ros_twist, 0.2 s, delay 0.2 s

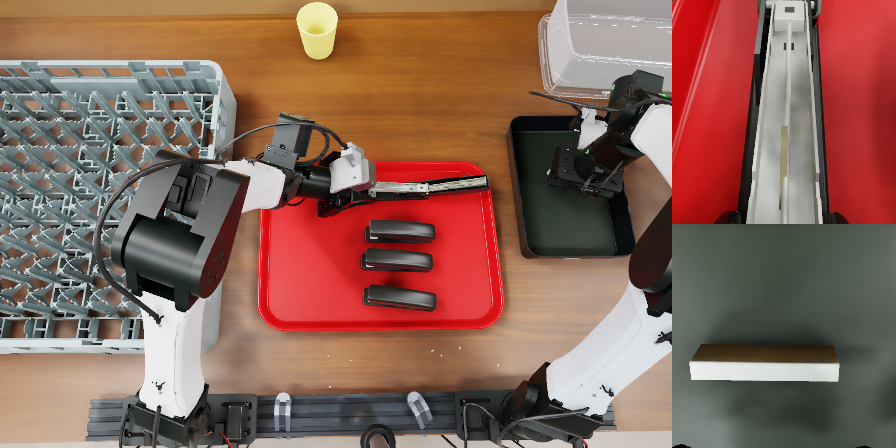R 372 -379 30, 4 1 -100, -27 -96 -2, 51. L 371 -34 16, 2 -87 -49, -100 -2 0, 29. Camera 64 30 785, 31 0 -95, -2 -100 0

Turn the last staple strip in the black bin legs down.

right_twist: {linear: {x: -0.019, y: 0.006, z: -0.002}, angular: {x: 0.07, y: 0.23, z: 0.01}}
right_gripper: {position: 0.051}
left_twist: {linear: {x: 0.000, y: 0.000, z: 0.000}, angular: {x: 0.00, y: 0.00, z: 0.00}}
left_gripper: {position: 0.000}
